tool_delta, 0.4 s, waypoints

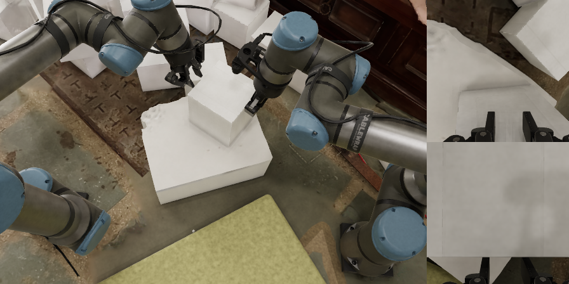R 128 831 516, -13 99 8, 59 1 81, 36. L -34 828 603, 26 96 7, 58 -21 79, 32. Camera 1106, 2 90 44, 100 -2 0

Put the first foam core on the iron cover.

R501495501499501500501 L500505502500500500499
